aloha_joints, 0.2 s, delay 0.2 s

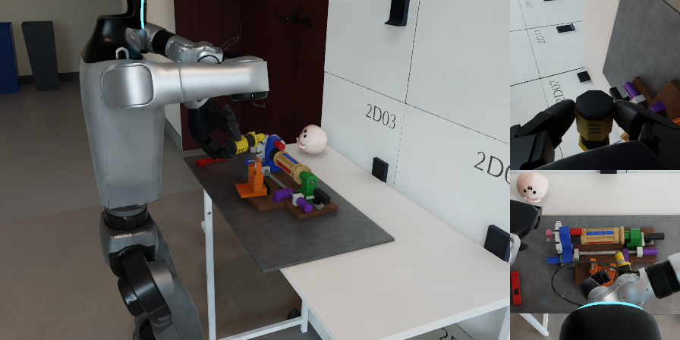R joints -91 -30 89 -30 -33 -10 71, 214 -41 163, 55 -74 -39, -11 40 -91, 32, tips -16 65 128, -17 106 125, -50 44 59. L joints -72 84 -77 -33 0 44 -6, 318 182 195, 9 1 -100, 92 -39 8, 34, tips 10 62 124, 12 104 130, 46 41 54. Camera -90 -920 514, 34 85 -40, 93 -37 1
[-1.249, 1.459, -1.348, -0.568, 0.007, 0.771, -0.103, 0.36, 0.010, 0.062, 0.124, 0.012, 0.104, 0.130, 0.046, 0.041, 0.054, -1.595, -0.519, 1.546, -0.532, -0.569, -0.167, 1.236, 0.34, -0.016, 0.065, 0.128, -0.017, 0.106, 0.125, -0.050, 0.044, 0.059]

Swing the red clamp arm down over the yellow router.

[-1.194, 1.517, -1.308, -0.565, -0.069, 0.783, -0.011, 0.42, 0.010, 0.061, 0.124, 0.012, 0.103, 0.130, 0.046, 0.041, 0.054, -1.595, -0.519, 1.546, -0.532, -0.569, -0.167, 1.236, 0.00, -0.016, 0.065, 0.128, -0.017, 0.106, 0.125, -0.050, 0.044, 0.058]
